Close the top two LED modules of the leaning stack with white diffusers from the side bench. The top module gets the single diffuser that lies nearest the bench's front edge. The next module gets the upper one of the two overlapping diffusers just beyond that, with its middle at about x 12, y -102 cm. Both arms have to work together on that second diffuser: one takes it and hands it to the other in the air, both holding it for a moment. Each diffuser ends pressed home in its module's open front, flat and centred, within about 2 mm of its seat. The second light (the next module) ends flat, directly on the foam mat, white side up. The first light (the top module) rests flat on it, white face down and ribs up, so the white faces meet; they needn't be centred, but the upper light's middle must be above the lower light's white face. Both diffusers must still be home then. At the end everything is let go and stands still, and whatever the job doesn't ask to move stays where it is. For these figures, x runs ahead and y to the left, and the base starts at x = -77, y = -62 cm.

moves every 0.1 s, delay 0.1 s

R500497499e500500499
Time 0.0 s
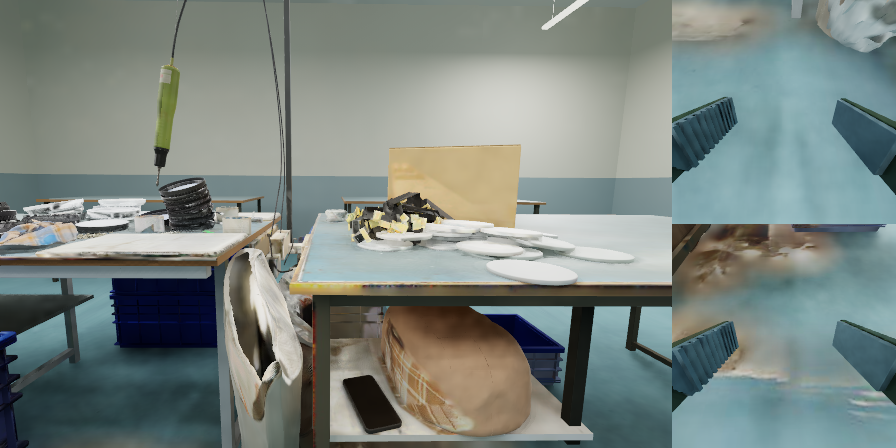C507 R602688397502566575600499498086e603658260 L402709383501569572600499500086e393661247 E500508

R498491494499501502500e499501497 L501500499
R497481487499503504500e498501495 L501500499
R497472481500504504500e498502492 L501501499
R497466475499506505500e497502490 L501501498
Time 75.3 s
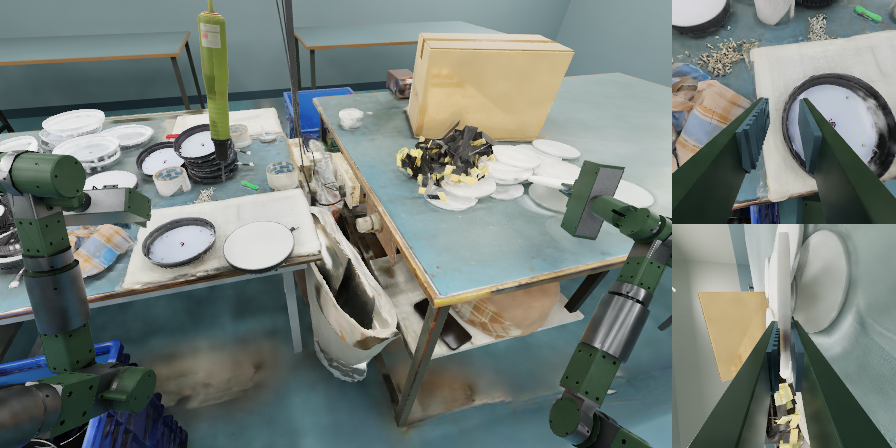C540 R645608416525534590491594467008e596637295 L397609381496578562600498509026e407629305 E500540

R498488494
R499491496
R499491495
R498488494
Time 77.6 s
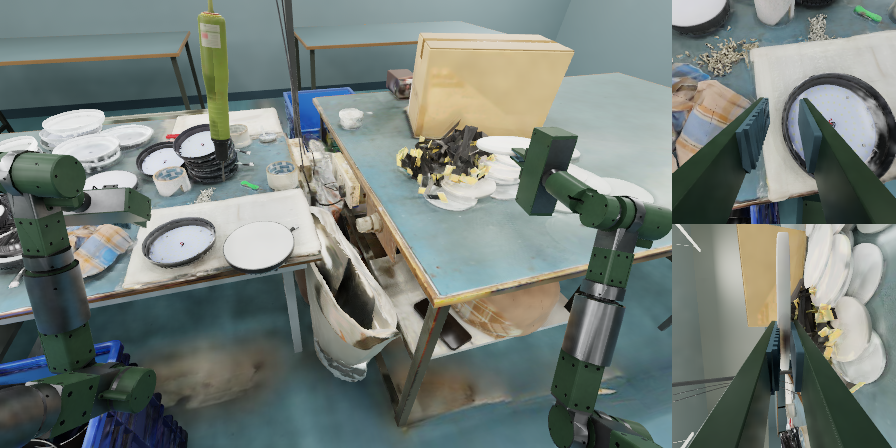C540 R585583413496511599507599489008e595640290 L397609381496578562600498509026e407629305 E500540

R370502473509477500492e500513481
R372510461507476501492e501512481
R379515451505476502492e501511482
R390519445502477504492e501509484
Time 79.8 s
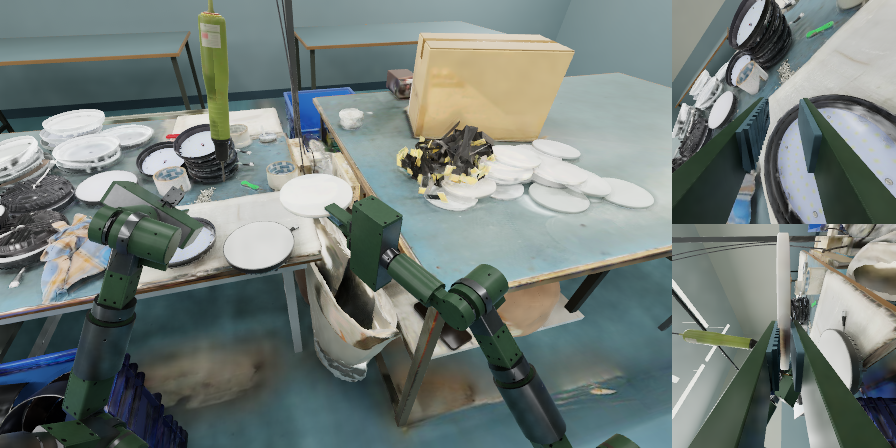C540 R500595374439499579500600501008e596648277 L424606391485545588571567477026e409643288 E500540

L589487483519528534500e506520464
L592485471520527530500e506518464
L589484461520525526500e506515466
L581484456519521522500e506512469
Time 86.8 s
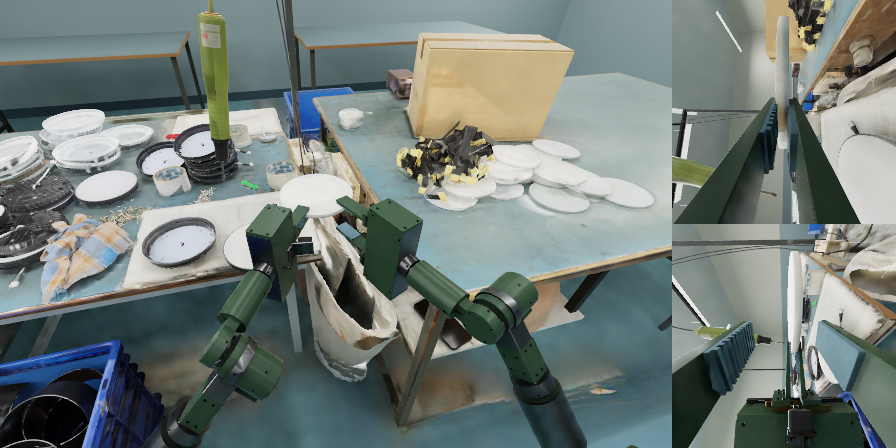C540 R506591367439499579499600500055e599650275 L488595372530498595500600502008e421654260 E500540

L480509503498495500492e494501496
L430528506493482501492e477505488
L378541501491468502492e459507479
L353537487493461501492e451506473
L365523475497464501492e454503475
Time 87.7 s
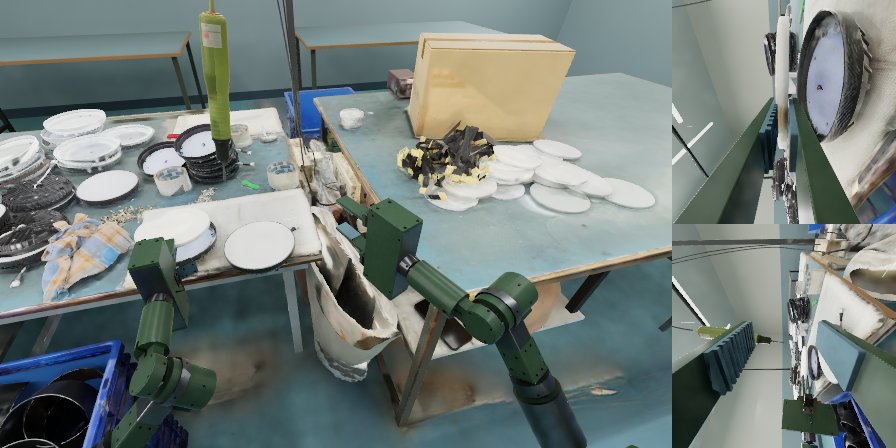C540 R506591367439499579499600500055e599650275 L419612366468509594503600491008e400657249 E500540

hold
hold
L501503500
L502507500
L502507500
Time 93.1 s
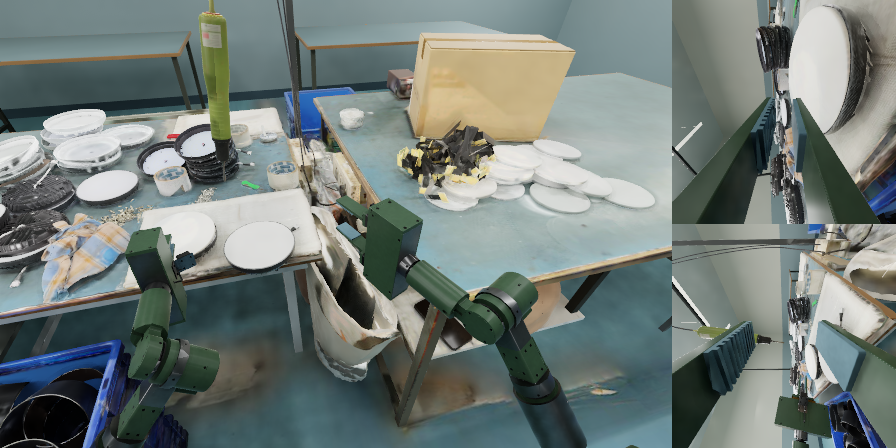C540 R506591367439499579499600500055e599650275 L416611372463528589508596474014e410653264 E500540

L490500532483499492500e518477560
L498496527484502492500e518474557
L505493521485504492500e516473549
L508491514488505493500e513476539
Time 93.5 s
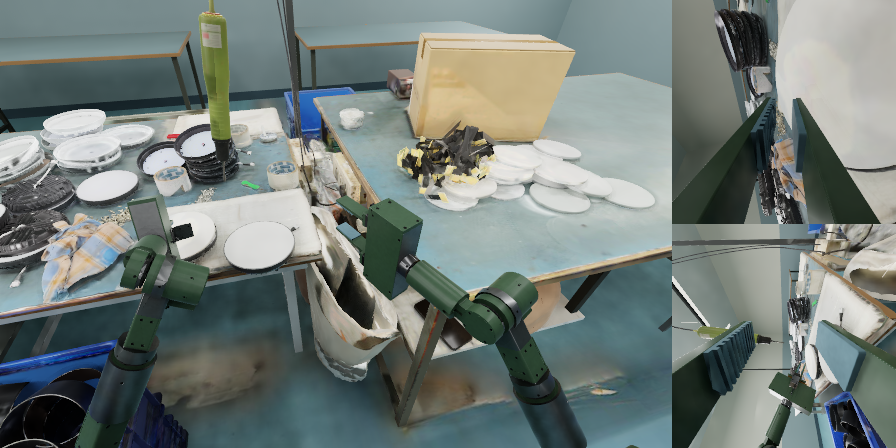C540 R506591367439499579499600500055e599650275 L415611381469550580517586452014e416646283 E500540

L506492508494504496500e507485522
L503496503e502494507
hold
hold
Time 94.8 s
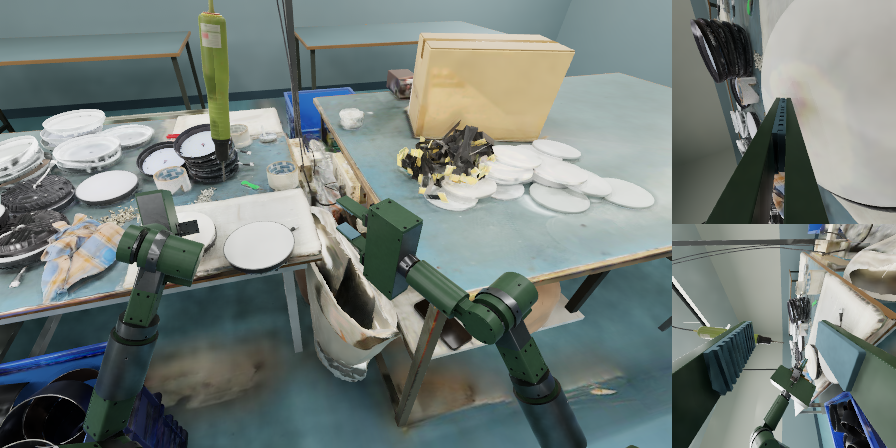C540 R506591367439499579499600500055e599650275 L416617384473556579518583447000e417645284 E500540

L500510500
L500510500
L500506500
hold
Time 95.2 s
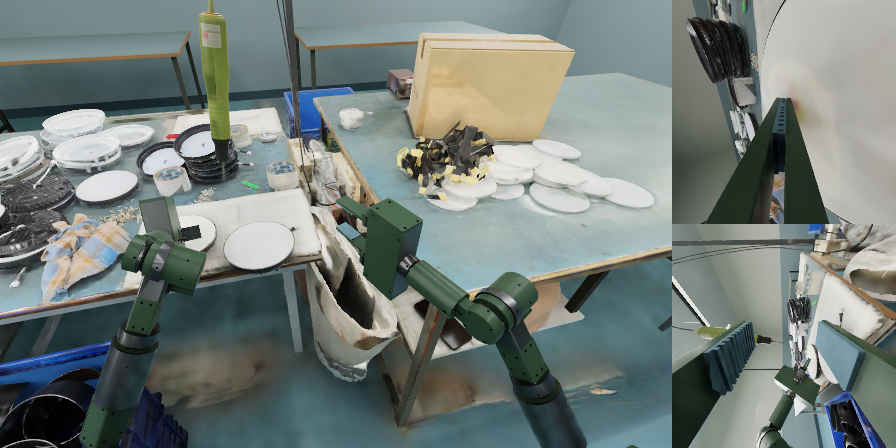C540 R506591367439499579499600500055e599650275 L416619384473555579518584448000e416646282 E500540

L500496499
L500490499
L500488500
L500487500
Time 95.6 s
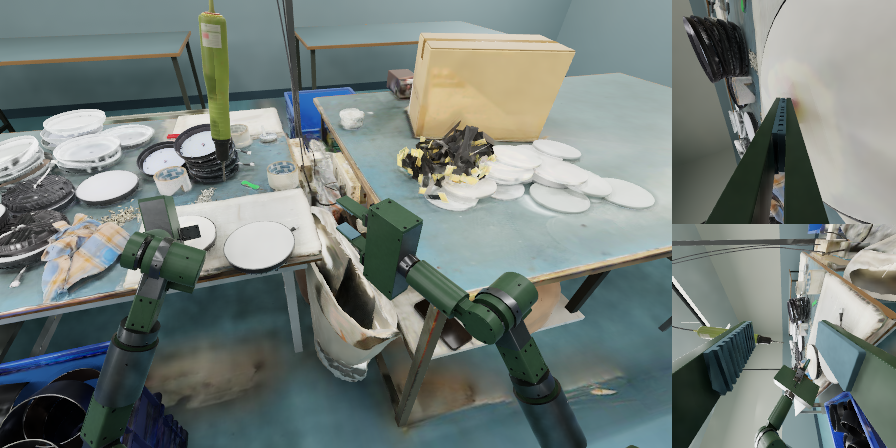C540 R506591367439499579499600500055e599650275 L416617384473556578518583447000e417645285 E500540

L500486499
L500485498
L500485498
L500485499
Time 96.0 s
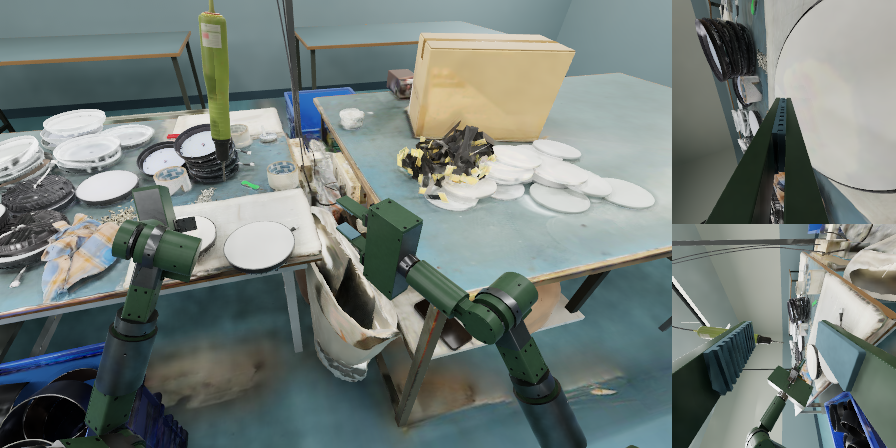C540 R506591367439499579499600500055e599650275 L416611383473556578518583447000e418642288 E500540

L500490500
L500496500
hold
hold
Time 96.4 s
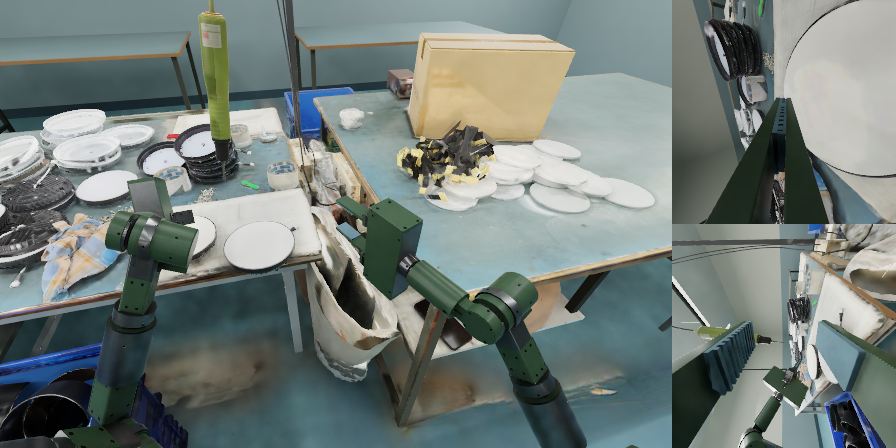C540 R506591367439499579499600500055e599650275 L416609383473556579518583447000e417640292 E500540

hold
L491497501e498498503
L469489503499500501500e491493511
L446479504498499501500e485486520
L433471502e481481524
L434468497501500499500e481480523
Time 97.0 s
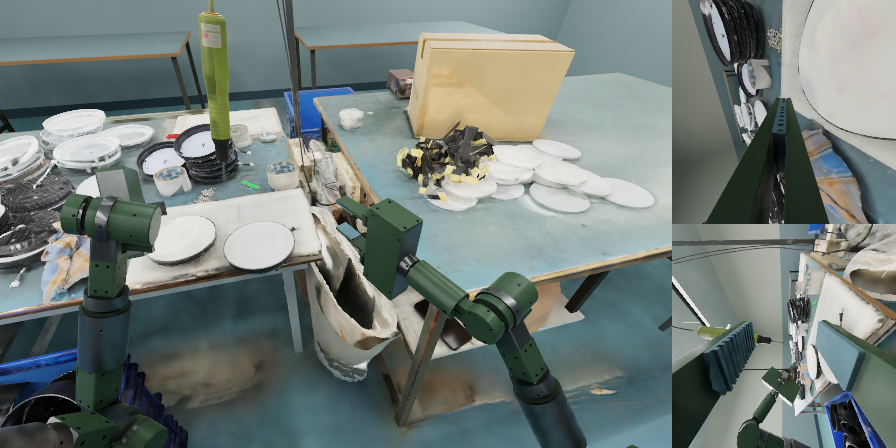C540 R506591367439499579499600500055e599650275 L392600384473557577517582445000e413636297 E500540

L446471494502500499500e484482519
L466480495e490488512
L487492498e496495505
L498498500
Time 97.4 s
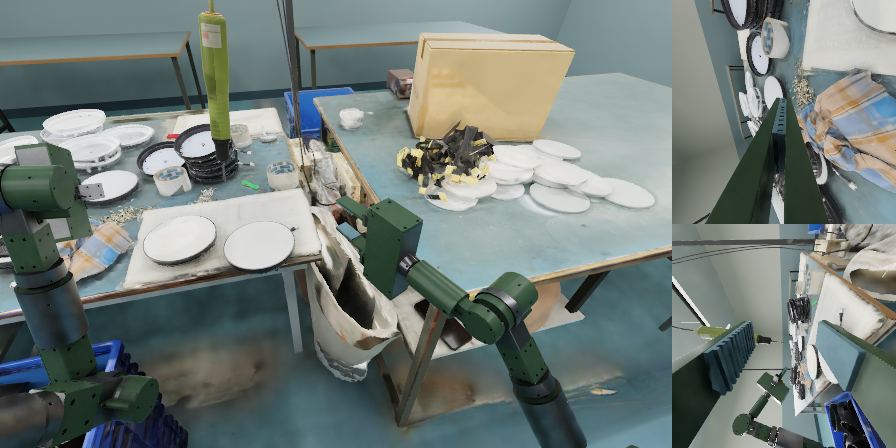C540 R506591367439499579499600500055e599650275 L379593382473556578518583447000e408631303 E500540

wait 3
R499502501e500500499
R495509502499501500500e497501498
R489518503497503500500e493501497
R484526503496505499500e489502495
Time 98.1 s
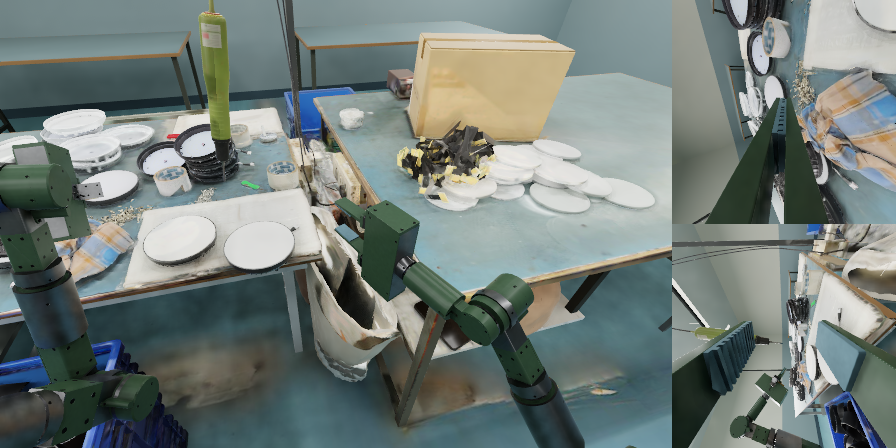C540 R504595368441501581499600498055e597650274 L380593382473556578518583447000e408631303 E500540

R480530502496505499500e485503493
R476533500496505499500e484503492
R474533497497506499500e482503491
R472531493499506499500e481503490
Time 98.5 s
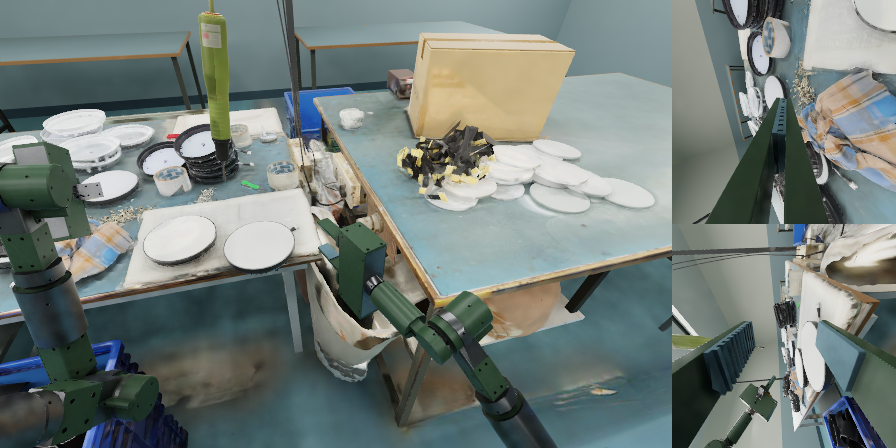C540 R494609368449507586500600492055e591651271 L380593382473556578518583447000e408631303 E500540

R471528490501505499500e481502490
R471523487502504499500e482502490
R471518485503503499500e482501490
R472513484504502500500e484501491
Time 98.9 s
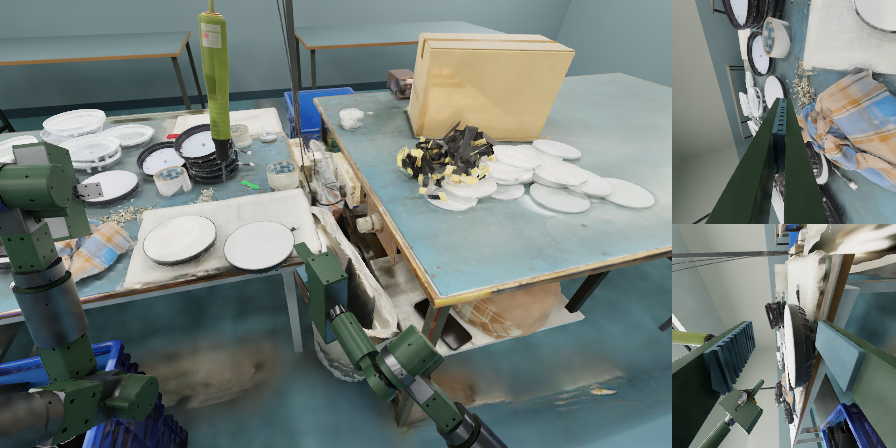C540 R482620363455505589500600494055e583652267 L380593382473556578518583447000e408631303 E500540

R475509483504501500500e486500492
R479506484504500500500e489500493
R484502488504500500500e492500494
R491500493e495500497
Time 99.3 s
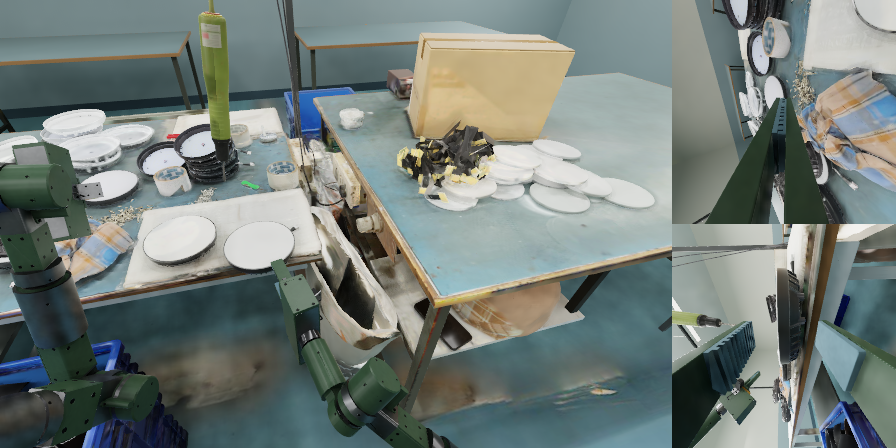C540 R473623357456500590499600500055e578652264 L380593382473556578518583447000e408631303 E500540

R496500497e498500499
hold
hold
hold
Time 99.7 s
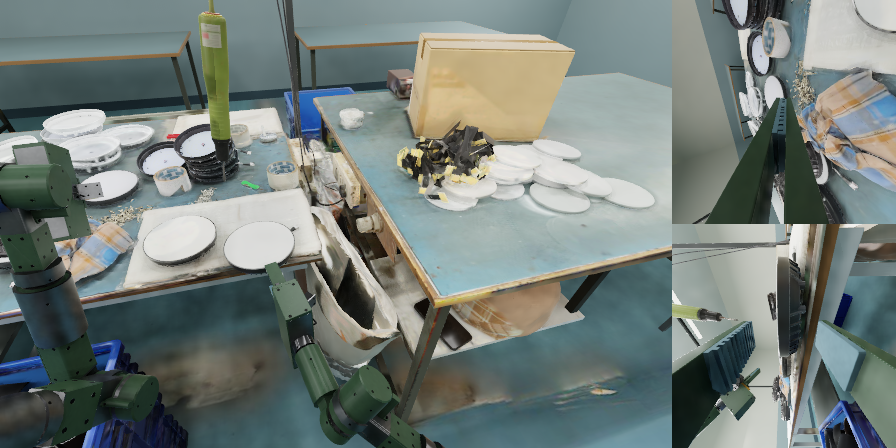C540 R472623356456499590500600501055e577652264 L380593382473556578518583447000e408631303 E500540

hold
R498501505
R496503511
R496504512
R497503510
R495500510
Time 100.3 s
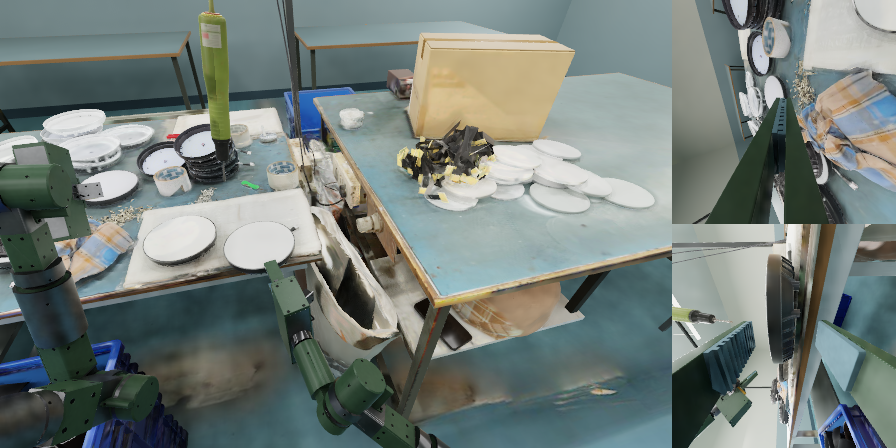C540 R470625361456499590500600501055e575651266 L380593382473556578518583447000e408631303 E500540

R494499512e492497502
R496499508e493498499
R495499508
R494500511
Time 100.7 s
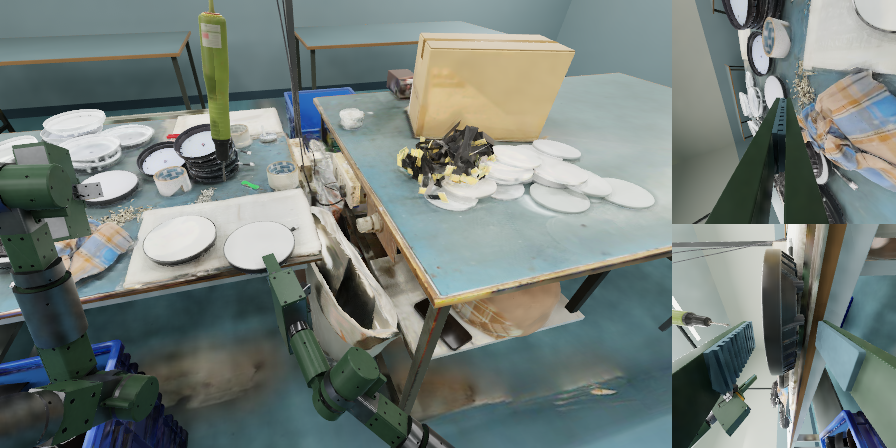C540 R468625365456500590500600500055e573650267 L380593382473556578518583447000e408631303 E500540

R496499508
R499498502
R500499500
R500500501500500500460
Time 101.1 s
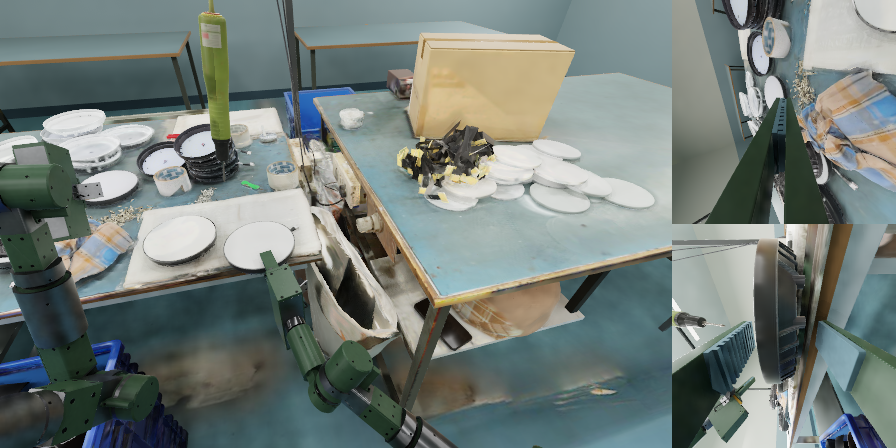C540 R467625367456499590500600501047e572649268 L380593382473556578518583447000e408631303 E500540

R500499500500500500460
R500499500500500500461
R500500500500500500473
R500500500500500500473
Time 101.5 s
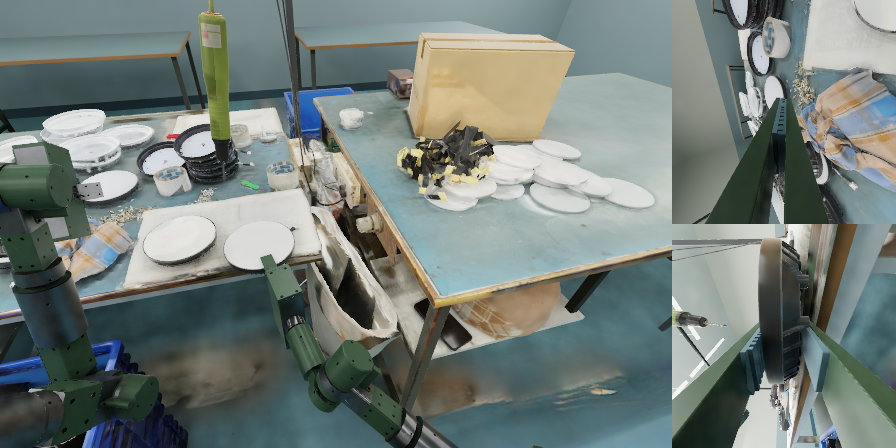C540 R467625367455499589500600501028e572649268 L380593382473556578518583447000e408631303 E500540

R500499500500500500473
R500494500
R500488500
R500486500
R500485499
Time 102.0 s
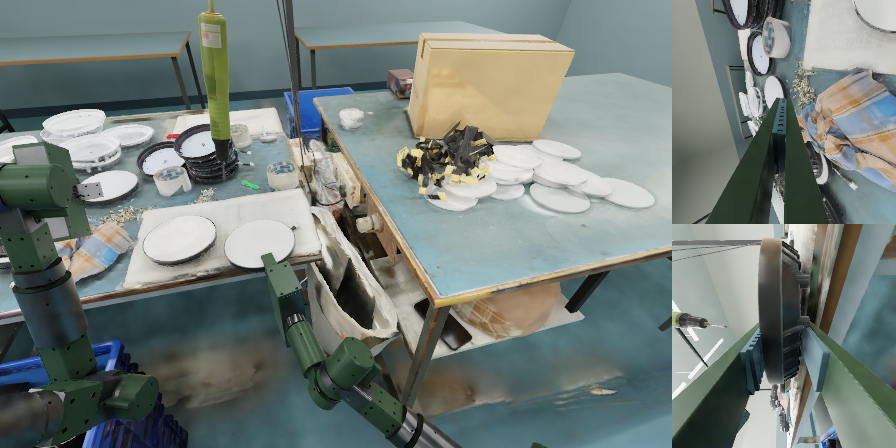C540 R467621367456500590500600500028e571649270 L380593382473556578518583447000e408631303 E500540

R501485499
R500485499
R500485499
R500486499
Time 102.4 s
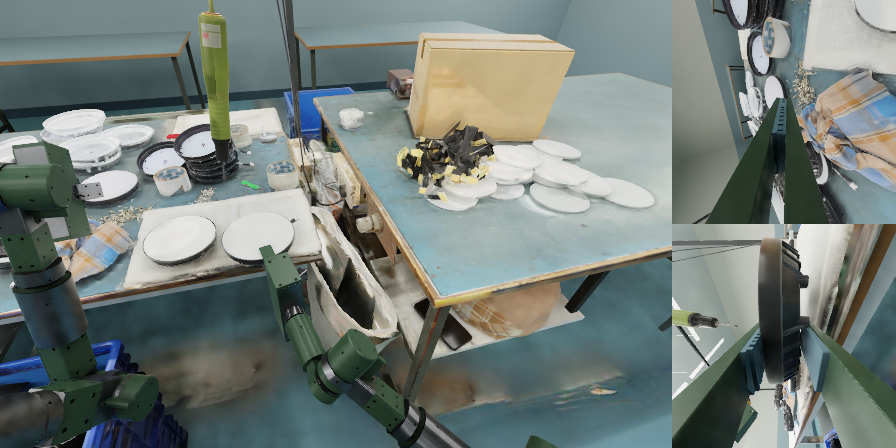C540 R467616366456500590500600500028e571647272 L380593382473556578518583447000e408631303 E500540

R500487499
R500486499e501495511
R501485499e501495512
R501484500
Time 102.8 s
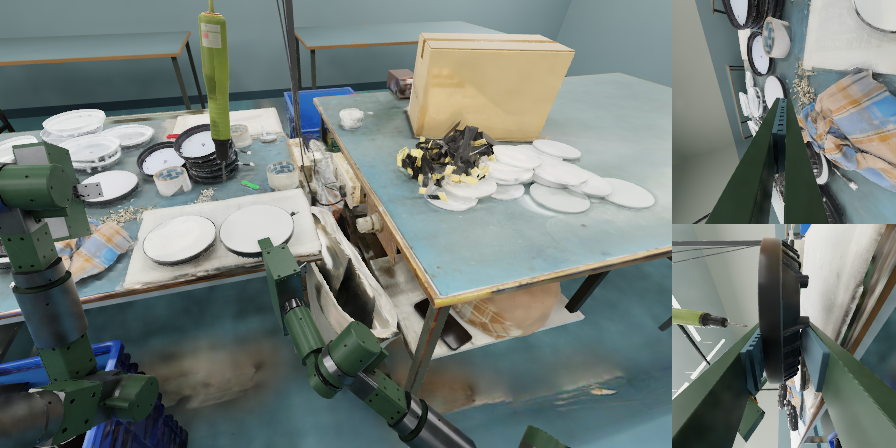C540 R468610366456500590500600500028e570646275 L380593382473556578518583447000e408631303 E500540

R500485499
R500484499
R500486499
R500493500510500480490
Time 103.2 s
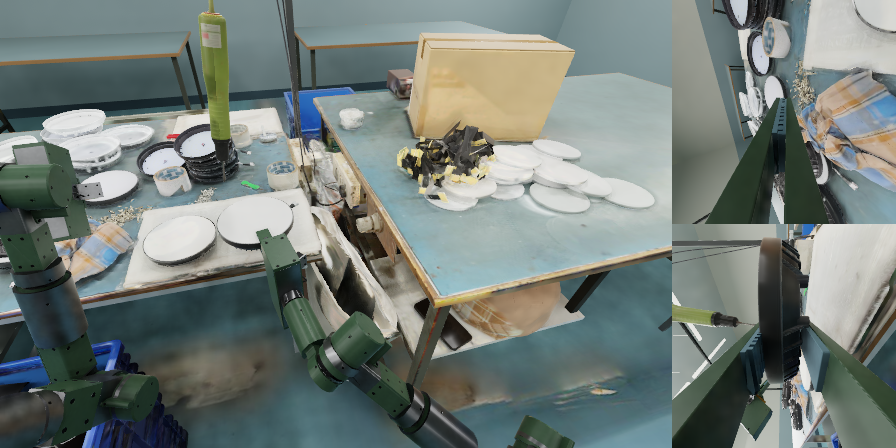C540 R467605365456500590507600503028e571643282 L380593382473556578518583447000e408631303 E500540

R500498500521500460490
R500497500523499456490
R501497501523500456490
R500496501523500456490e509483525
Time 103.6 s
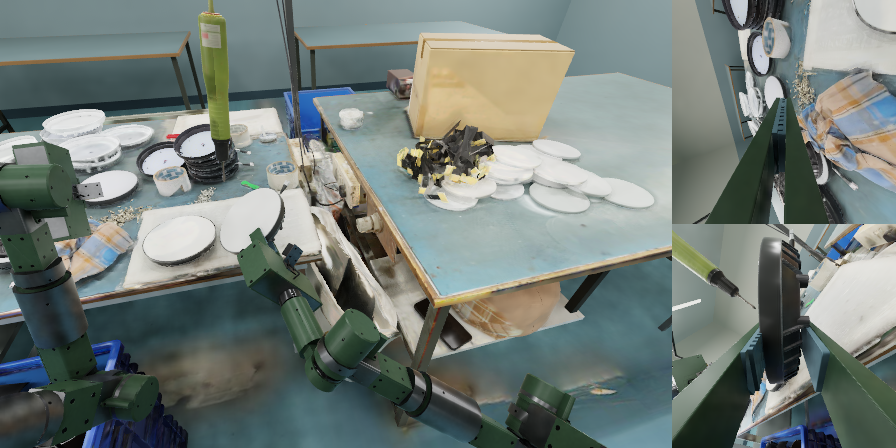C540 R467604365455500589567567533028e576636294 L380593382473556578518583447000e408631303 E500540

R500497500523499456490e506486518
R500499500522499456490
R500498501523500456490
R500496501524500456490e504482519
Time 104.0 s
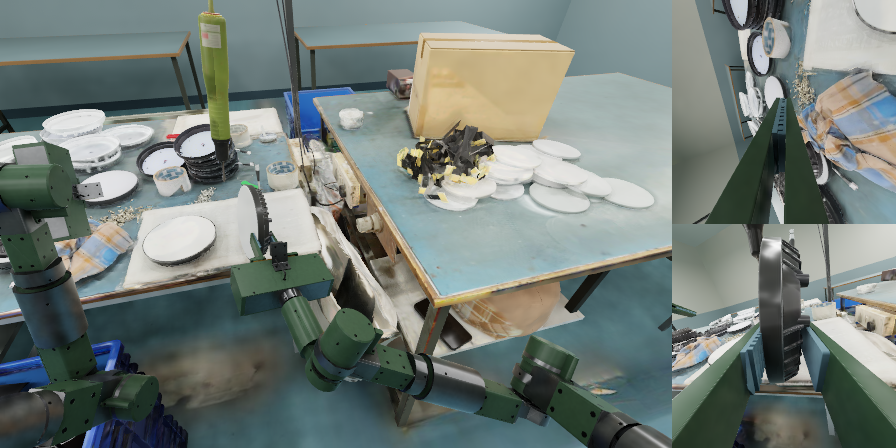C540 R466603364454500589589495546028e579627305 L379593382473556578518583447000e408631303 E500540

R500497501523500456490e502486513
R500499500522500457490
R500498500523500456490
R500497500523500456490e500501499
